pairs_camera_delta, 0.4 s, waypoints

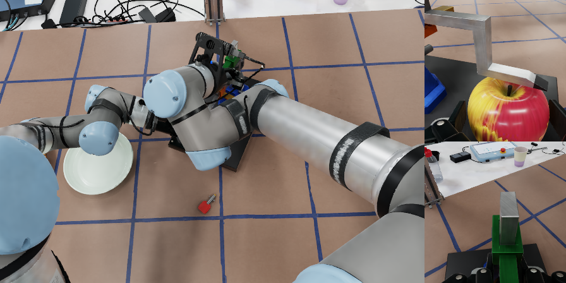R 47 -188 770, 42 -36 84, 86 44 -25, 27. L -8 -27 831, 93 25 27, -13 91 -40, 88. Camera 808, -5 -41 -91

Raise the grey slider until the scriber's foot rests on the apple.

R: position x=+0 y=+0 z=+0 grip=-27 | L: position x=-56 y=-16 z=-16 grip=+1
